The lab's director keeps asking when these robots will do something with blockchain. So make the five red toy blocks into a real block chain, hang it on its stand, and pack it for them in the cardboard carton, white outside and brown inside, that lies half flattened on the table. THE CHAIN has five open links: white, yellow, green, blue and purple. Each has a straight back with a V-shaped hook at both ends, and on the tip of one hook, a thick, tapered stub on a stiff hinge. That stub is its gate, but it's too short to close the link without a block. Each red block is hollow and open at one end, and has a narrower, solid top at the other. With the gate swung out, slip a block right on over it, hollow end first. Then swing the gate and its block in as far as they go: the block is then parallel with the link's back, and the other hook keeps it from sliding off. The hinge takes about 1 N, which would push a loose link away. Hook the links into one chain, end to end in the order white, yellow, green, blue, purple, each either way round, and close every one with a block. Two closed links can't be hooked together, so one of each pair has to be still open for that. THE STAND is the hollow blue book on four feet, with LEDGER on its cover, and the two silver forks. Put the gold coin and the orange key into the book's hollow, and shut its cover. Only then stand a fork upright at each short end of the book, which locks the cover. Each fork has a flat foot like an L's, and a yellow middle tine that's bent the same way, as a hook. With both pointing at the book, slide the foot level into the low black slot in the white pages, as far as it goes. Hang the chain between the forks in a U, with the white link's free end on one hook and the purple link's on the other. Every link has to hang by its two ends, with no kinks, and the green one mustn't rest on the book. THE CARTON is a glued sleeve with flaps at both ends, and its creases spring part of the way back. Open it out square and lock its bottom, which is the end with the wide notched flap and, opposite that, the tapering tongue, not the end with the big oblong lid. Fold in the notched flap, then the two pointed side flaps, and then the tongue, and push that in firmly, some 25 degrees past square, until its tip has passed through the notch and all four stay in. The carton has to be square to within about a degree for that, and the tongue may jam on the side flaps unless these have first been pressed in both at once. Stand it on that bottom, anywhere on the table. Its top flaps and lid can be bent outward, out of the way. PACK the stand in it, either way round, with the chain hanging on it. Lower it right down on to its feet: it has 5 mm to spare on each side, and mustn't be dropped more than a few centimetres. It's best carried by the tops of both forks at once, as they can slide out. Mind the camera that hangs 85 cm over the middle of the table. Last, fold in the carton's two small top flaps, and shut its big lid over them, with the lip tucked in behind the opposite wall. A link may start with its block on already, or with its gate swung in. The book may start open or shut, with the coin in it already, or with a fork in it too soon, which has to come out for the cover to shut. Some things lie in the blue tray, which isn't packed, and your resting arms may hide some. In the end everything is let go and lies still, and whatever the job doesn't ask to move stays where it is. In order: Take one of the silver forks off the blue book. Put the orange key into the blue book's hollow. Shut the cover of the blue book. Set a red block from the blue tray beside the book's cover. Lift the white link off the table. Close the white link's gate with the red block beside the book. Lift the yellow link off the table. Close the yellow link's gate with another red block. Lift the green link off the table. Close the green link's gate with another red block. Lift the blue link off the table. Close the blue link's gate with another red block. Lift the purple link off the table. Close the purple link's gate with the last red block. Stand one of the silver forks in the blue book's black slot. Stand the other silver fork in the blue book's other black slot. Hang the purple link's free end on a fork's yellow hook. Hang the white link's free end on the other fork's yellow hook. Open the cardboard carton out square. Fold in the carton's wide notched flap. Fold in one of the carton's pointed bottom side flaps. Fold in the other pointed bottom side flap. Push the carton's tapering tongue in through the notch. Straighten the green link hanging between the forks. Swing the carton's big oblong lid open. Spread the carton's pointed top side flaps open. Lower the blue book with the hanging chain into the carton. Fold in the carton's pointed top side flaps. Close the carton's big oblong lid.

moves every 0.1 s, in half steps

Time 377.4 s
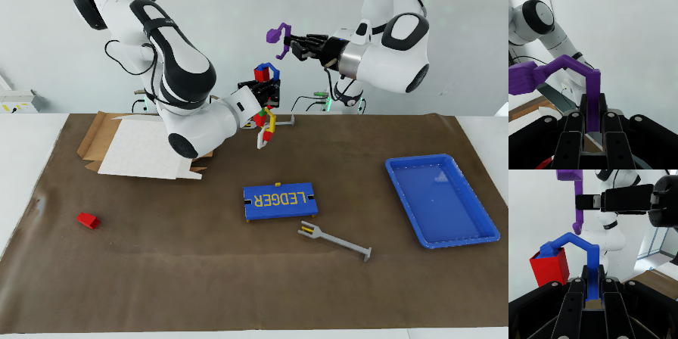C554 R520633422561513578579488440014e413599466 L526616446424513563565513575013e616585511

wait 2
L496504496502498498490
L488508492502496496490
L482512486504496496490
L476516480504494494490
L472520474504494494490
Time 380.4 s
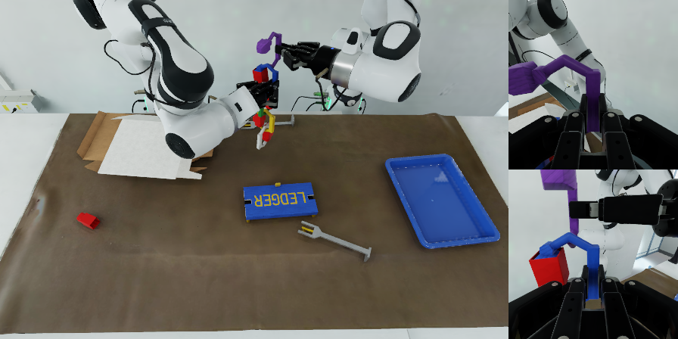C554 R519633421562514577578488439014e413599466 L519618439422513562563510577013e612585505

R508502508 L470494466
R508502508 L470494466
R508500508 L470494466
R508502508 L470494466
R508502508 L470494466
R508500508 L470494466
R508502508 L470494466
R508502508 L478498474
R508502508 L484500482
R508502508 L488500486498500498490
R508502508 L492504490
R508502508 L496506494
R506502508 L500510498
R506502508 L500510500
R506502506 L502514498
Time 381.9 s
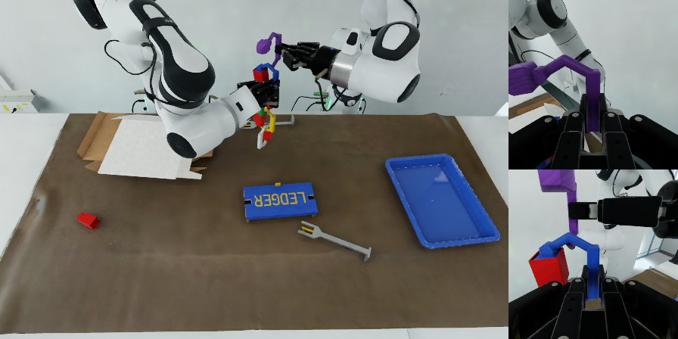C554 R519633422562514578579488440014e413599466 L519618439423513562563509577013e612585505

R504502504 L502518496
L502518494496502500490
L502516494
L500514492
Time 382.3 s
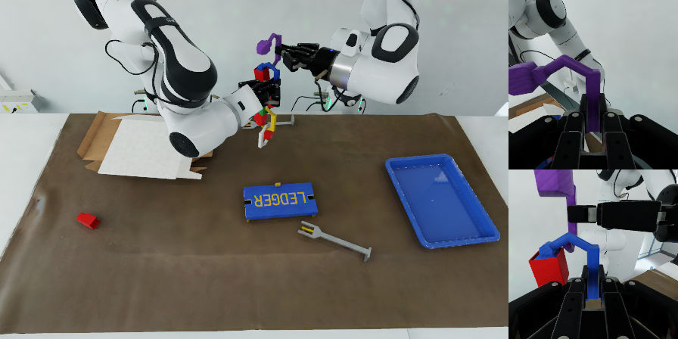C554 R520633423561514578579488440014e413599466 L519619440423512562563510577013e612585505

L500512492
R498500496 L500512492
R498500496 L500512492
R498500496 L500512492
R498500496 L500510490
R498500496 L500510490
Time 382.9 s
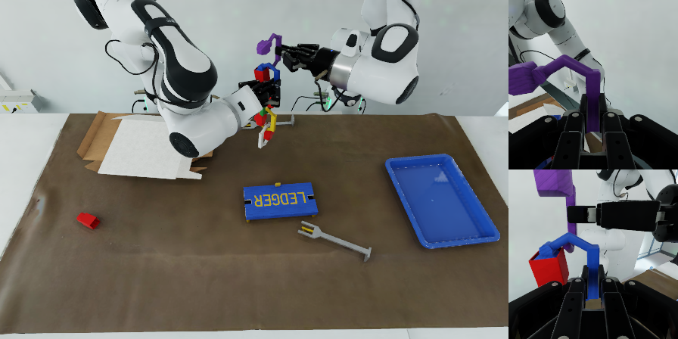C554 R520634423561514578579488440014e413599466 L519619440423512562564511576013e612585505

L500510490
L500508490
L500508490
L500508490
L500508490
L500508490
L500508490
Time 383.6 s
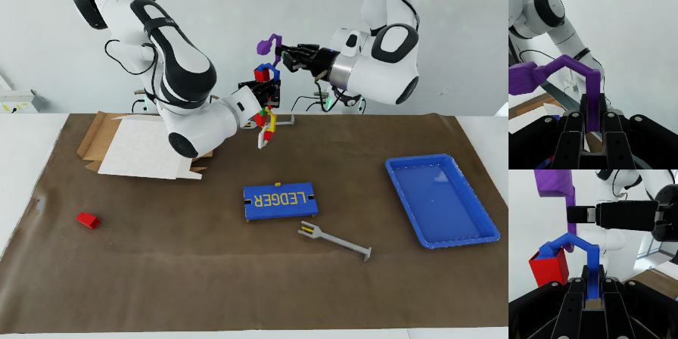C554 R520634422562514577579488439014e413599466 L519620440423513563564511576013e612585505

L500506490
L498504492
L498502494
hold
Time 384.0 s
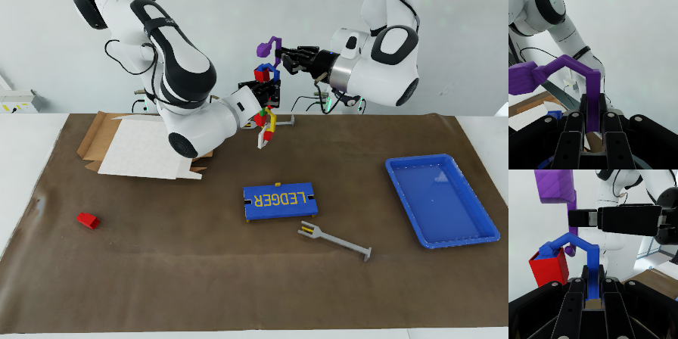C554 R520634422562514577579488439014e413599466 L519621439423513562564510576013e612585504

hold
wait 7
L496498498
L494498492
L490498488502500498490
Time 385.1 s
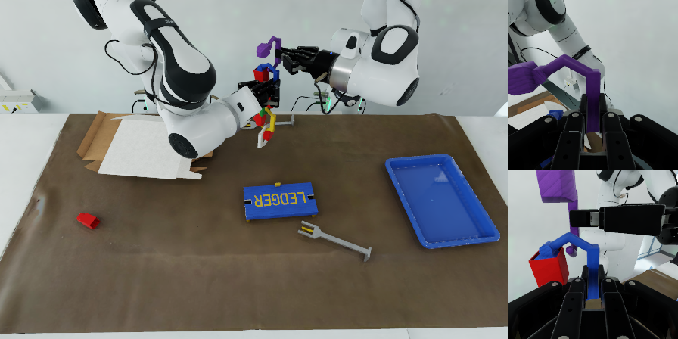C554 R520634422561513578579488440014e413599466 L519620438423514562564511576013e612585504

L486496484
L484496484
L482492484
L482488488
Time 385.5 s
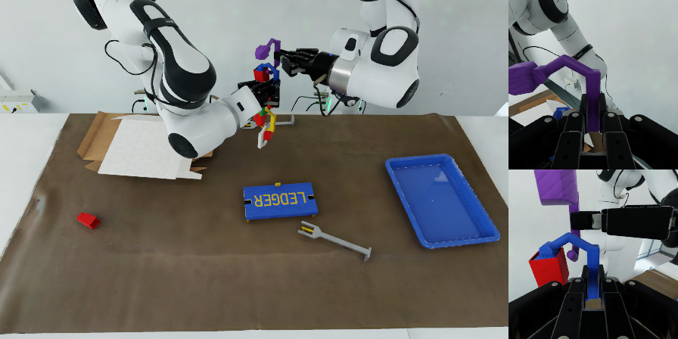C554 R520633422562513578579488440014e413599466 L518621436423515562564511576013e611585502

L482484490
L482478492
L482476494
L484478498506498500490
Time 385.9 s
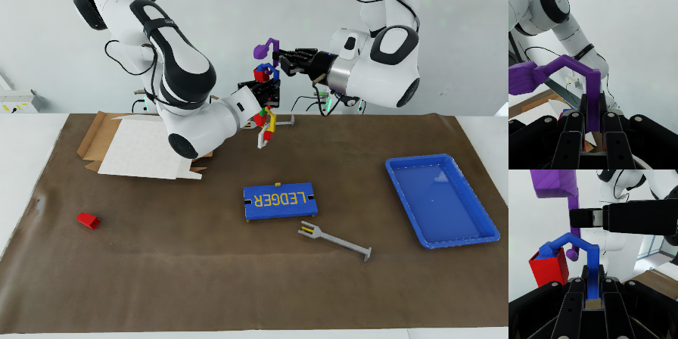C554 R520633422561513578579488440014e413599465 L517619434423516562564512576013e610586501

L486482500508498500490
L486484500508498500490
L486486500508498500490
L486486500508498500490
L486486502508498500490
L486486502508498500490
L488486500508498500490
R500500500500500500521 L488486500508498500490
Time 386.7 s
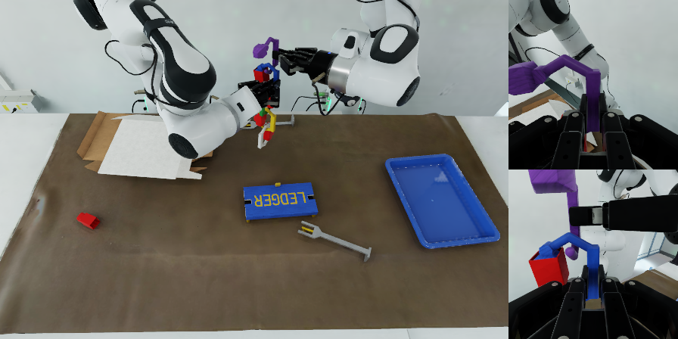C554 R520633422561513578579488440014e413599465 L517619434423516562564513576013e610586501

R500500500500500500521 L488486500508498500490
R500500500500500500521 L488486500508498500490
R500502500500500502511 L488486500508498500490
R500506500 L488484502508498502490
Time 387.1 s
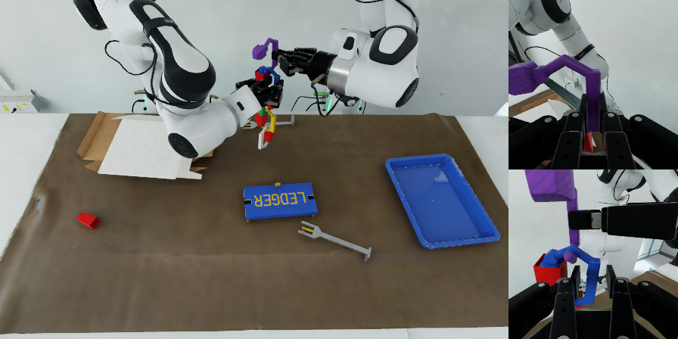C554 R520633422561513578579487440035e413599465 L517619434423515562564511576013e610586500

R500506502 L490484502
R500506502 L494488500
R500506502 L496492500
R500506500 L498492500
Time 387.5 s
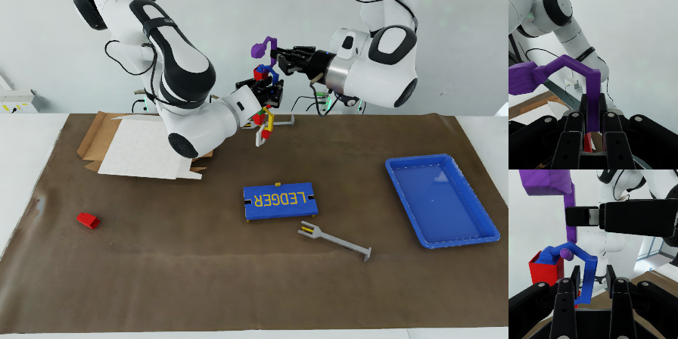C554 R520633422561513578579487440035e413599465 L516618435423514562564510576013e609586500

R500506500 L498492500
R500506500 L498492500
R500506500 L498492500
R500506500 L498492500
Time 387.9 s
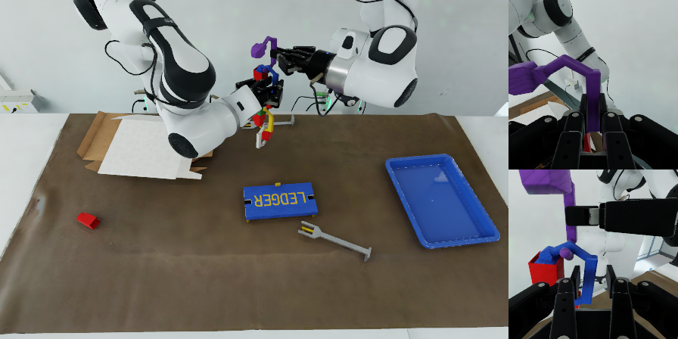C554 R520633422561513578579487440035e413599465 L516618434423514562564510576013e609586500

R492504490 L498494500
R482502478 L498496500
R466500458
R450498442500500504500
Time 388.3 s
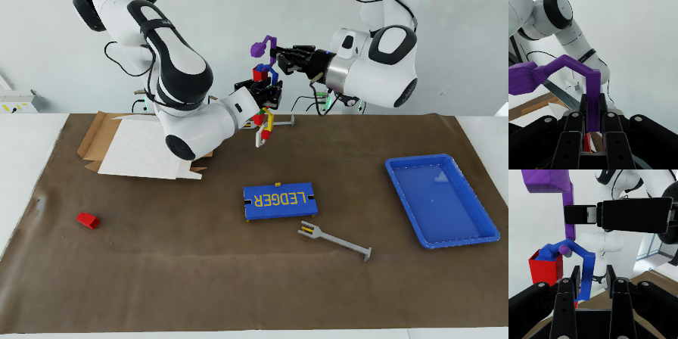C554 R518632420562512577578488439035e412600464 L515617434423513562564510577013e609586500

R436504434504502514514
R428512434506502522514
R430522446508502534513
R434528458510504542500
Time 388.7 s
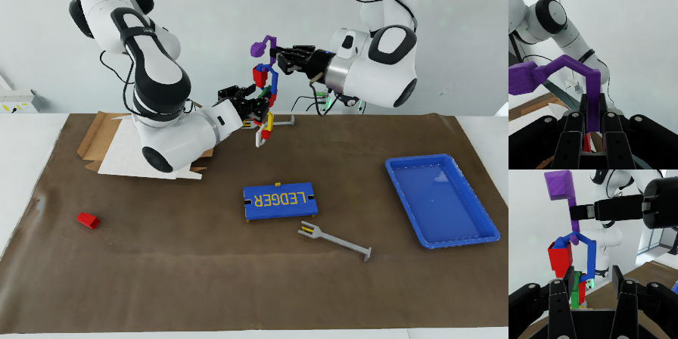C554 R509632410563514577577499437048e410603460 L515617434423513562564510577013e609586500

R440532470512504548500
R442534478512506550500
R442536482512508552500
R440536482514510554500
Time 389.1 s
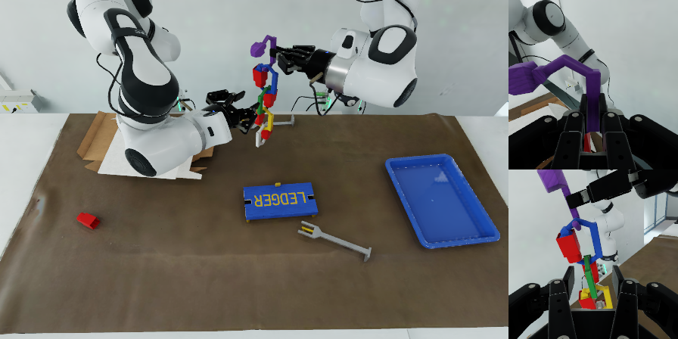C554 R501636406562521576572523435048e408604459 L515617434423513562564510577013e609586500

R438536482514510554500
R436534484512512554500
R436534484512512554500
R436532484512514556500
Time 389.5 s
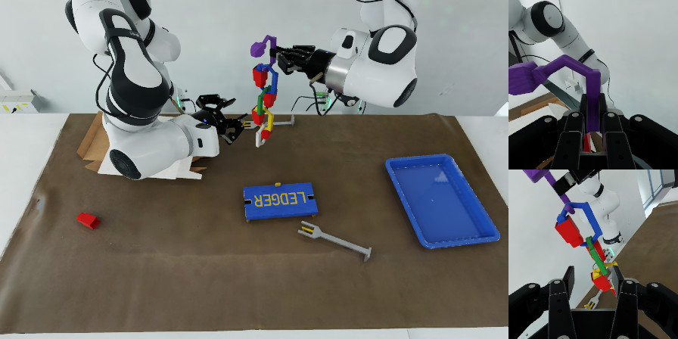C554 R494641403561528574559546434048e407604459 L515617434423513562564510577013e610586500

R434530486512516556500 L502500504496494492490
R434530486510516554500 L502502508494488486490
R434530488510518554500 L504504514490478476490
R434528490510518554500 L510504526486474468490
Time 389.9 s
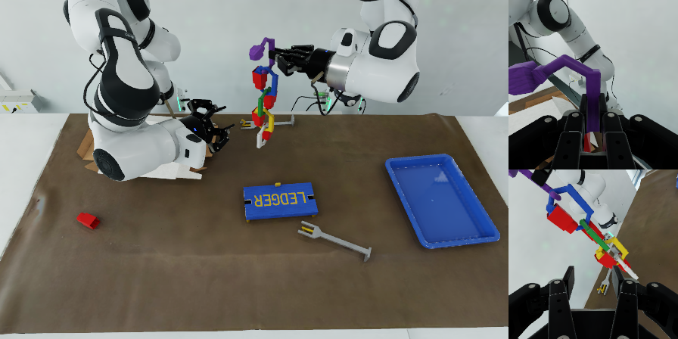C554 R486645400559536572540565435048e407604459 L514617432420518558559506580013e611585503

R434528490510518554500 L516504538482468464490
R432526490510518554500 L520508548480464462490
R432526490510520554500 L524512550480462462490
R434526490508522554500 L526518550480460462490
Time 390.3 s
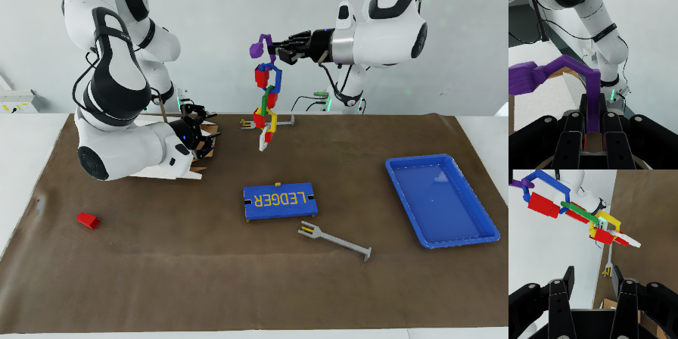C554 R478650397557543570515578439048e406603460 L514616435417537542546503589013e616585517

R434526490508524554500 L528522544480460462490
R434526490508524554500 L528526540480460462490
R434526490508524552500 L530528534480458462490
R436526488508526552500 L530530530478456464490
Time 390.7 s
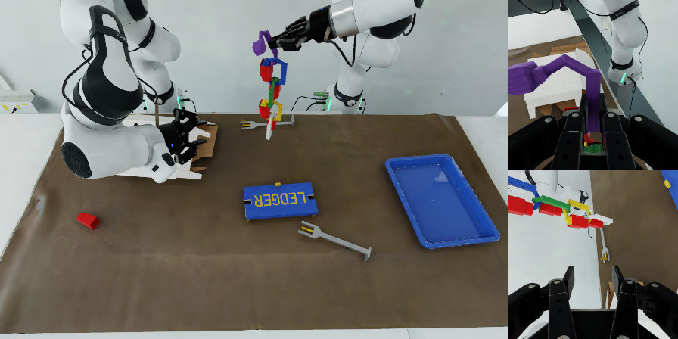C554 R470653394555551567489583446048e405603461 L514616440419553524529502596013e621587532

R436526488506526552500 L532530528478456464490
R436526486506528552500 L534530526478458466490
R438526486504528552500 L534528520478462468490
R436526486504530550500 L534528514480466472490
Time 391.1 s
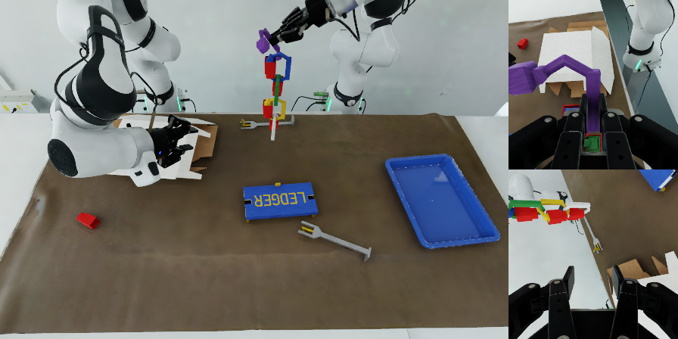C554 R462658391551558563463582456048e405602461 L515616444424565506512505599013e621591545

R452518492500520538500 L532526506484476478490
R454516494500520534500 L530526500486484484490
R456516494500518534500 L528526494488490488490
R456516496500518534500 L526526490490492490490
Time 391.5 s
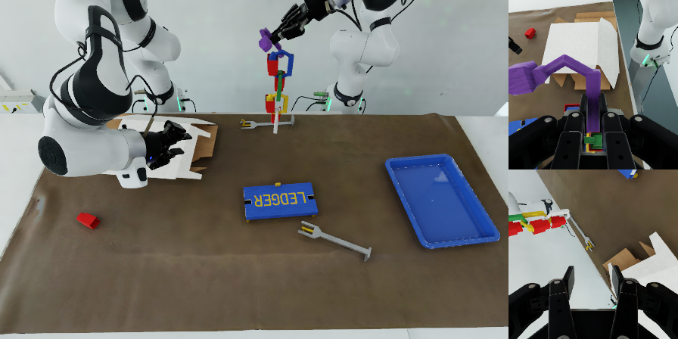C554 R457660389549562561447577465048e404602461 L516616445427568500507507600013e621593549

R464512498498514526500 L526524492490492490490
R466508500496512524500 L524522492490492490490
R466508500496510522500 L524520492490494490490
R466508502496510522500 L524520494490494490490
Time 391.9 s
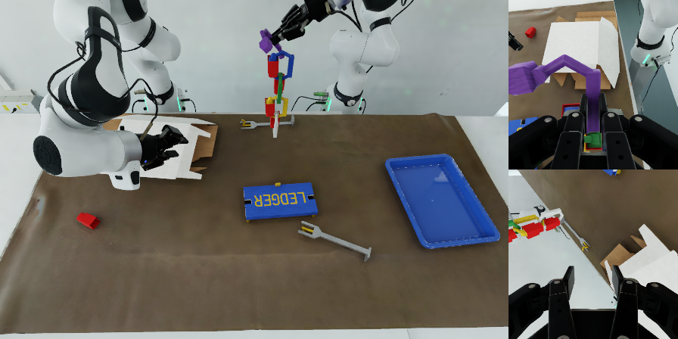C554 R454662388548565559438573471048e404602462 L516617445427568500506507600013e621593549

R466508502496510522500 L524520494490494490490
R466508502494510522500 L524520494490494492490
R466508502494510522500 L524520494490494492490
R472506506494508518500 L524520494490494492490
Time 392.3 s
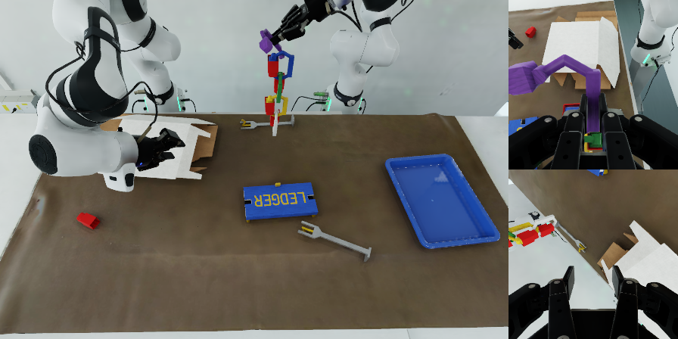C554 R452663386547567558432569475048e404602462 L516617445427568500506507600013e621593549

R476502510494504514500 L522520494490494492490
R480502512494502512500 L522520494490494492490
R480502512494500510500 L520518498490496492490
R480502512492500510500 L518514498492496492490
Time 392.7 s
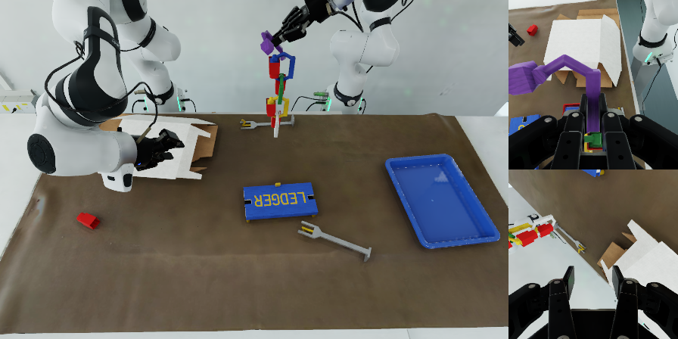C554 R451663386547567557431568477048e404602462 L517618445427569498505508600013e621593550

R480502512492500510500 L518514498492496492490
R480502512492500510500 L516514498492496494490
R482502514492498510500 L516512498492496494490
R482502514492498510500 L516512500492496494490
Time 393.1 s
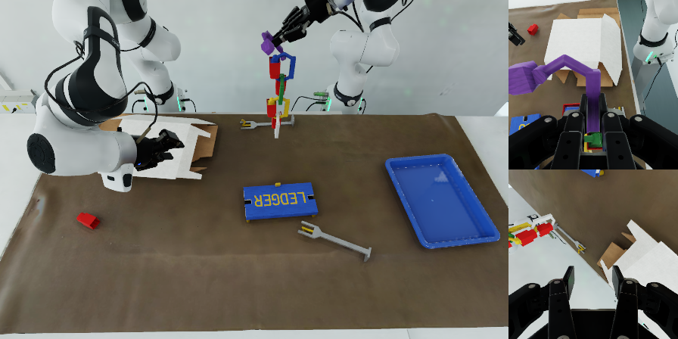C554 R451663386547567557431568476048e404602462 L517618444428569498505508600013e621593550

R482502514494498510500 L516512500492496494490
R480502512494500510500 L516512500492496494490
R480500512494500510500 L514514498492496494490
R480500512492500508500 L514514498492496494490
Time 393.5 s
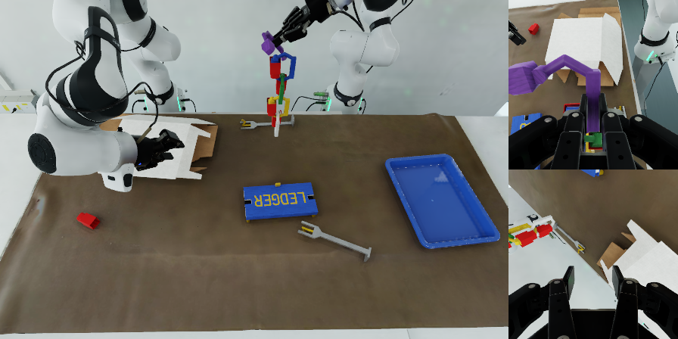C554 R451663386547567557431568477048e404602462 L517618444428569497505509599013e621593551

R480500512492498508500 L512512500494498494490
R480500512492498508500 L512510500494498494490
R480500512492498508500 L512508498496498496490
R480500512492498508500 L510508498496498496490
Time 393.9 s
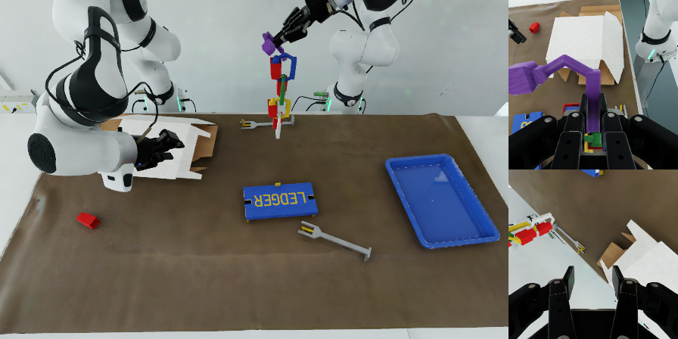C554 R451663386547568557430568476048e404601462 L517618444428570496504510599013e621594551

R480500512492498508500 L510508500
R484500512494498508500 L510508500
R490500512494498504500 L510508500
R496502508 L510508500
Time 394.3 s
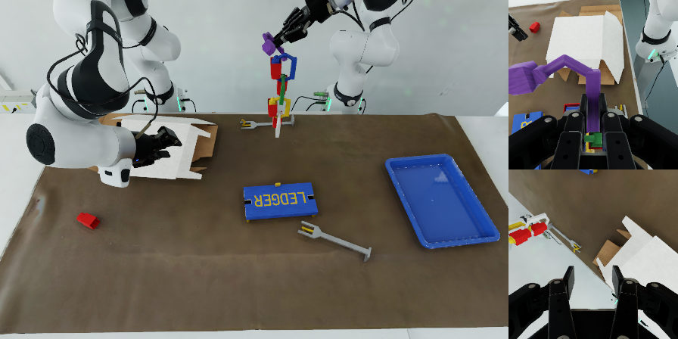C554 R449663387544571555428565475048e405599464 L518619444428570496504510599013e621594551

R496504504 L510508500
R496506502 L508506500
R496506500 L506504500
R498506500
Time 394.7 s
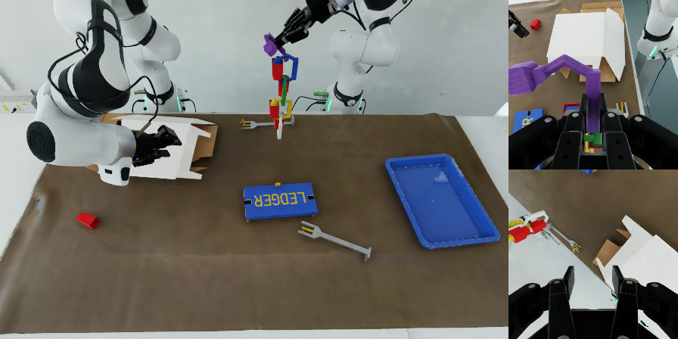C554 R449663388544571555428564475048e405599465 L519619445429571495504511599013e621594552

R498504498
R482512492502510510500
R466520486506520522500
R454524482508530532500
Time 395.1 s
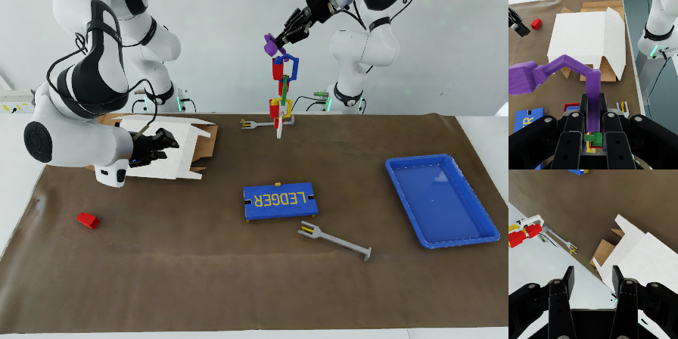C554 R446665387543573553423560479048e405599466 L519619444430571495503511599013e621594553

R452526482510536536500
R452526482508540536500
R452526482508540536500
R452526484508542536500
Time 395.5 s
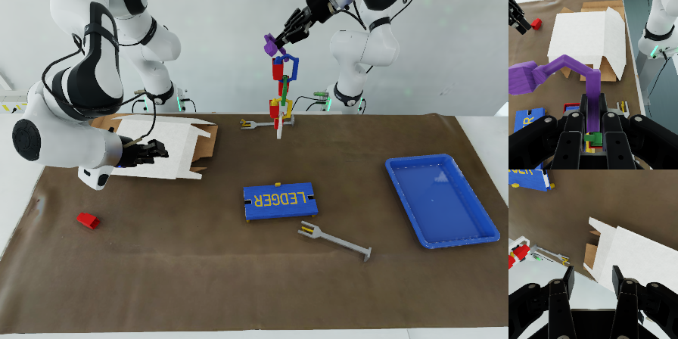C554 R438669383539578548411546498048e404598466 L519619444430571494503511599013e621594553

R452526484508542536500
R452526484508544534500
R454528484508544534500
R454528484506544534500
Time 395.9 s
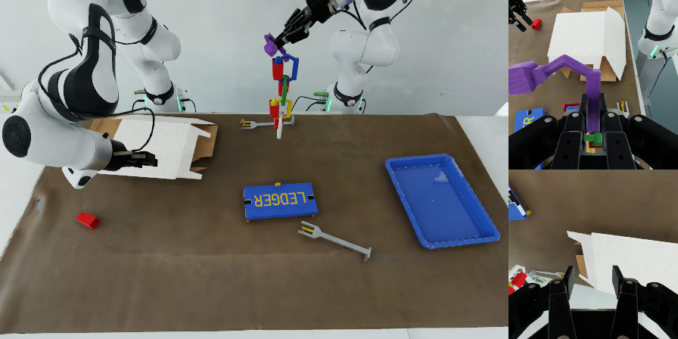C554 R430673380535583543406529519048e404597468 L519619444430571494503511599013e621594553

R454528482506544532500
R454526482506546532500
R452526484506546532500
R452526484504546530500
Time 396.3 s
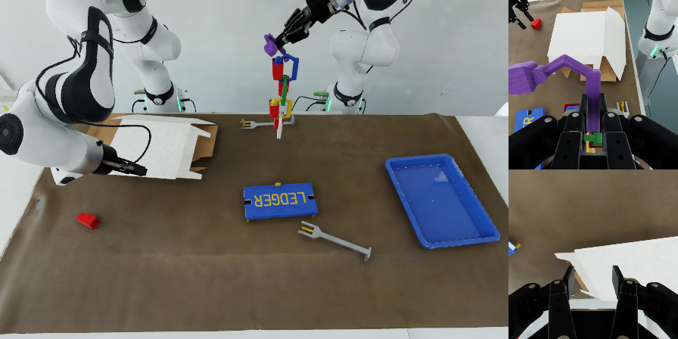C554 R422677377530588538410514541048e404597468 L519619444430571494503511599013e621594553

R452528484504546530500
R454528484502548528500
R454528484502548528500
R454526484502550528500
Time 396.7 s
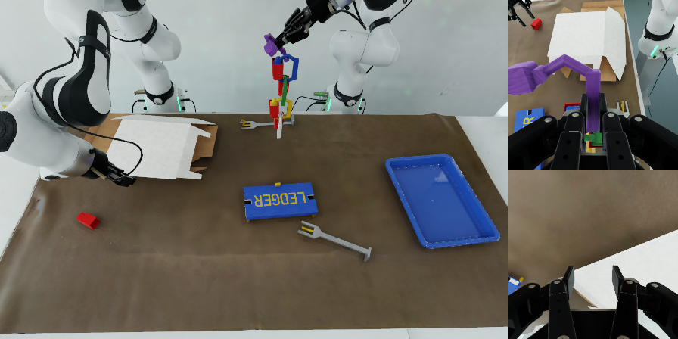C554 R414681374526591531421501562048e403596470 L519619444430571494503511599013e621594553

R454526484502550528500
R454526482502550526500
R454526482500550526500
R454528482500550524500
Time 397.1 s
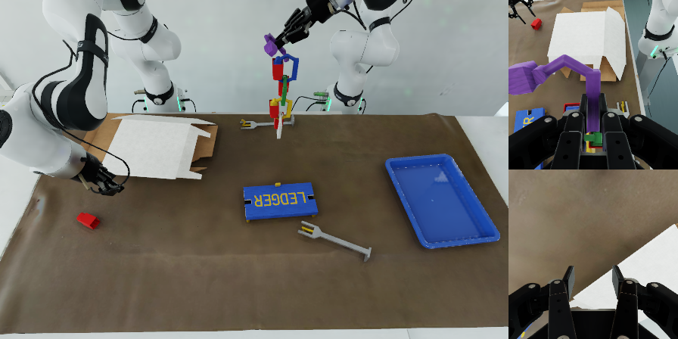C554 R406685371521594525440492579048e403595470 L519619444430571494503511599013e621594553

R454528482498550524500
R454526484498552522500
R454526484498552522500
R454526484498552522500
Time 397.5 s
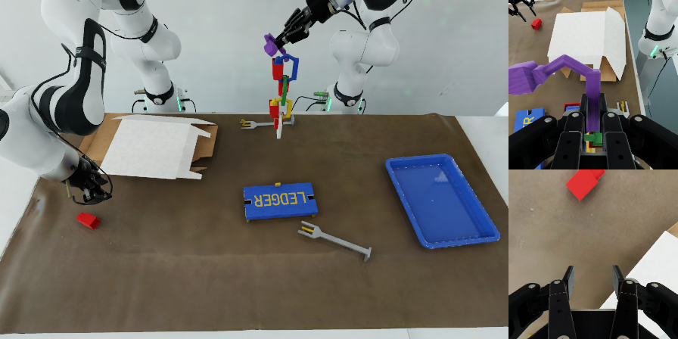C554 R398689368516597519463488592048e403595471 L519619444430571494503511599013e621594553

R454526482496552520500
R456526482496552520500
R454526482496552520500
R454526482494554518500
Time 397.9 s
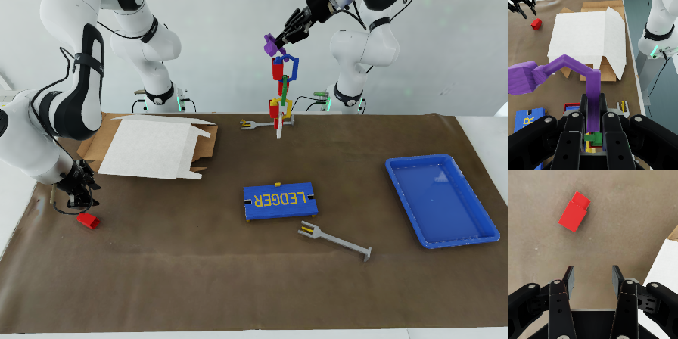C554 R390693365511599512489489599048e402595471 L519619444430571494503511599013e621594553

R454526482494554518500
R454526482492554516500
R458524482494550514500
R470518486496538510500
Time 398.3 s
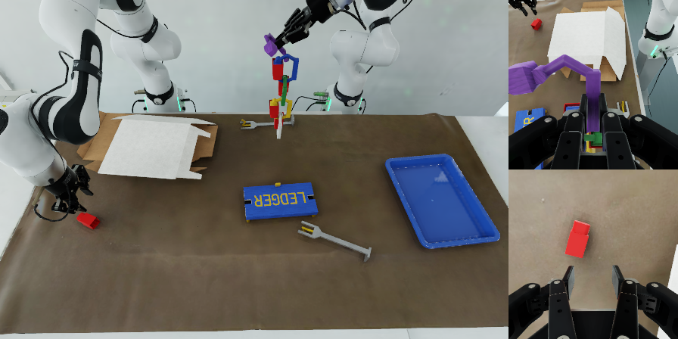C554 R382696363507600506515493599048e402595471 L519619444430571494504511599013e621594553

R476516488496534510500
R478514486496530510500
R480514486496528508500
R484514488498524508500
